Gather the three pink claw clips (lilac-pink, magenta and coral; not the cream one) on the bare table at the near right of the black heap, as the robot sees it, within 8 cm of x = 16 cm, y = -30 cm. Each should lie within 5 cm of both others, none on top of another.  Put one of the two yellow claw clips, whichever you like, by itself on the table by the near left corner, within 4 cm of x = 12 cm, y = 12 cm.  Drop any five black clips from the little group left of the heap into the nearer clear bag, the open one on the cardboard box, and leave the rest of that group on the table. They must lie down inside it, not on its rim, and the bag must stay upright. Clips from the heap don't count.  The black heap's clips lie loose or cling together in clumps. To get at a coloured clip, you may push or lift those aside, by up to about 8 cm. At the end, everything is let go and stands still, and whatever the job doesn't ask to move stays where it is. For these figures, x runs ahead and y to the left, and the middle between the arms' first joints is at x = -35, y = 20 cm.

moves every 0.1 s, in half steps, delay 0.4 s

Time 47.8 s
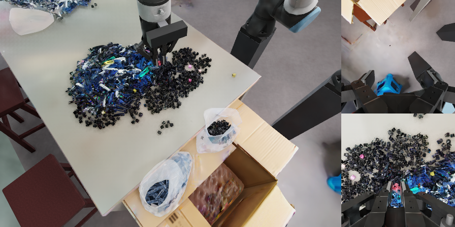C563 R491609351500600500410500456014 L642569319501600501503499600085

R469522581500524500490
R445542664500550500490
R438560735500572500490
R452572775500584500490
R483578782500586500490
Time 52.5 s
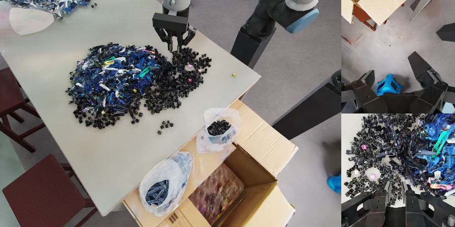C563 R511620361500600500402500519020 L642569319501600501503499600085

R500506500
R499506502
R499506502
R500504500
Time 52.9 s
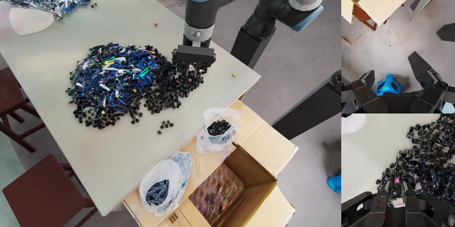C563 R517623351500600500401500516020 L642569319501600501503499600085

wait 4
R499514502
R499526502
R499534502
R500534500
R502534501
R502524501
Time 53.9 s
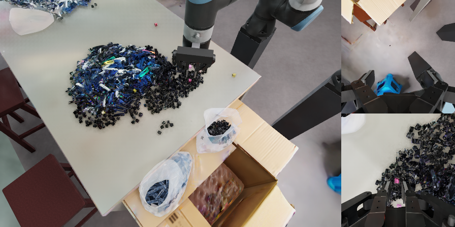C563 R517626351500600500401500516020 L642569319501600501503499600085

R502514501
R500506500
R500504500
hold
